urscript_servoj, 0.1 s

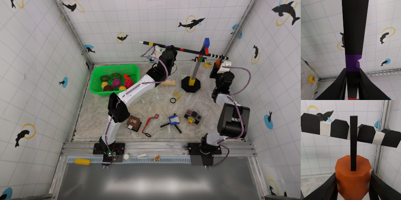R joints -14 88 46 42 -8 1, 467 -400 266, 99 -11 1, -11 -99 0, 36. L joints -49 124 123 -1 -34 -80, 490 -97 385, 97 -24 -3, -2 -19 98, 14. Camera -177 1 945, 50 4 -87, 1 -100 -4
servoj([-0.2447, 1.5431, 0.8098, 0.7384, -0.1411, 0.0139]) # right
rq_move(159) # right
servoj([-0.8501, 2.1704, 2.1482, -0.0200, -0.5884, -1.3997]) # left
rq_move(219) # left

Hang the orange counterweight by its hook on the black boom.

servoj([-0.2447, 1.5450, 0.8074, 0.7445, -0.1410, 0.0135]) # right
rq_move(106) # right
servoj([-0.8495, 2.1704, 2.1486, -0.0227, -0.5897, -1.3992]) # left
rq_move(134) # left
